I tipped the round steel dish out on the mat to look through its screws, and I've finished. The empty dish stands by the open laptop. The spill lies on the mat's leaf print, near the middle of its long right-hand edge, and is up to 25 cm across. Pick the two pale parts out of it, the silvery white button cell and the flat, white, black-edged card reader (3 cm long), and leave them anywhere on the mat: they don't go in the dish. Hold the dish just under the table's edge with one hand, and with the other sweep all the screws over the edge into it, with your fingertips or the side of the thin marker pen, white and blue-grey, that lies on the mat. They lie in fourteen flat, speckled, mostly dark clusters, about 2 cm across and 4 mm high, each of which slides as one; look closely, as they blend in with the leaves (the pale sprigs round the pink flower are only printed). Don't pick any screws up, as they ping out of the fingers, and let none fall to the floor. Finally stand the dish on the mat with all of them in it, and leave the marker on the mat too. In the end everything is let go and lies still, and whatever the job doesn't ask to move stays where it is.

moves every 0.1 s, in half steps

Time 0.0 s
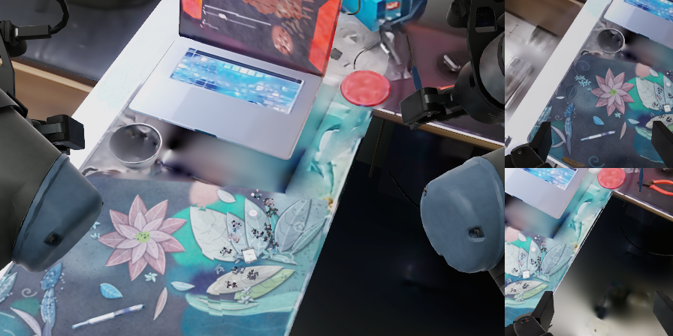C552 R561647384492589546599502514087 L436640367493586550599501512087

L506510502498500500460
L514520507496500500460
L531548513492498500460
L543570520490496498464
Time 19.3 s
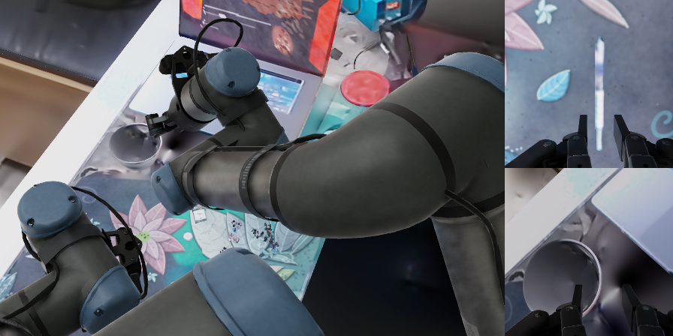C552 R457728450455582534584528546037 L436740361498600501532502405026

R473544515 L498530500
R477542515 L498524500
R483532513 L500516500
R485526511 L500512500
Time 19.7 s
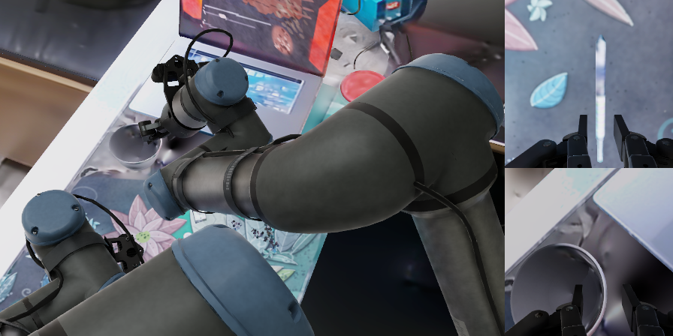C552 R453735453455582534584528546037 L435744361498600501532502405026

R488520509 L500506500
R490518508
R494510504
R498506502
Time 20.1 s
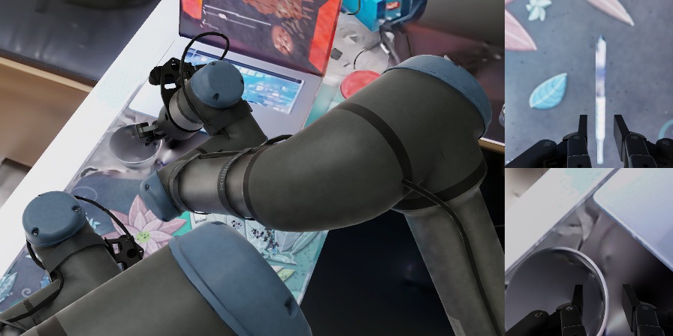C552 R452737454455582534584528546037 L436744361498600501532502405026

hold
hold
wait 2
R500500500500500500462 L500500500500498500474
R500500500500500500462 L500500500500498500474
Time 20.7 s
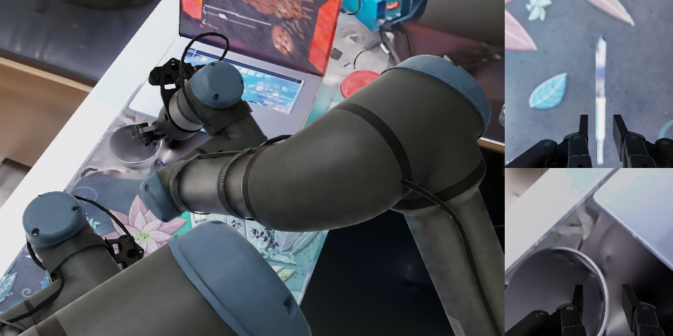C552 R452738454455582534584528546029 L436744361498600502533502406017

R500500500500500500463 L500500500500500500475
R500500500500500500478 L500500500500500500491
R500500500500500500493 L500500500500500500492
R500500500500500500493 L500500500500500500492
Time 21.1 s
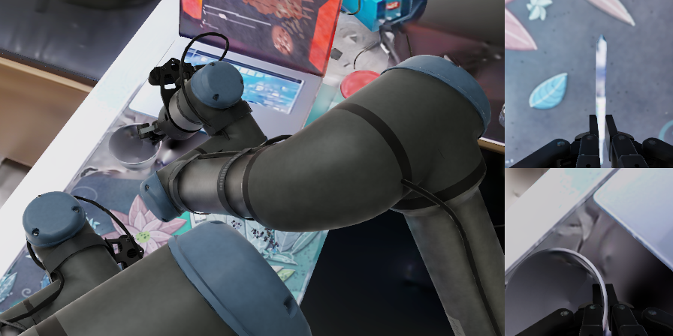C552 R452738454455582534584528546006 L436744361498600502533502406008

R500500500500500500493
hold
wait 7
R502486498
R502474498
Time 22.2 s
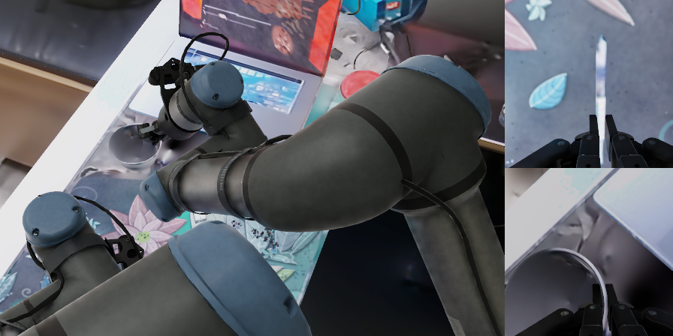C552 R452737454455582534585528546006 L436744361498600502532502405008

R514458491
R525454485
R556468466
R578486455500504500493
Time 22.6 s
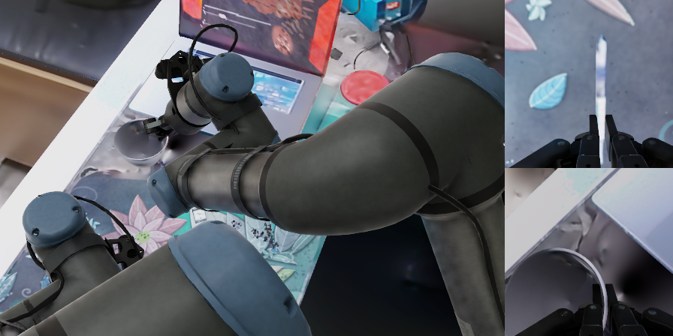C552 R458731450455582534585528546006 L436744361498600502532502405008

R607498437
R617496429500506500493
R626498424 L500486500
R625498426502506500493 L500474500
